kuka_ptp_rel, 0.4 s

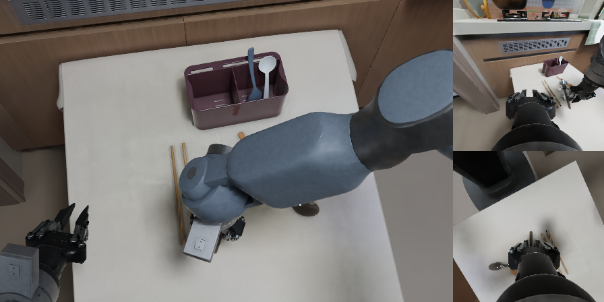R joints 10 90 -101 71 2 -13 -43, 355 40 35, 0 0 -100, 44 90 0, 23. L joints 17 -16 75 -111 -70 -14 -28, 397 264 176, 73 -23 -65, -30 -95 0, 22. Camera 106 60 1154, 34 -5 -94, -14 -99 0

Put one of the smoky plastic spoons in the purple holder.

R: PTP_REL {A1 -3.58, A2 -1.50, A3 4.24, A4 -1.68, A5 -5.59, A6 0.61, A7 -2.72}
R: GRIP(21.8)
L: GRIP(21.6)
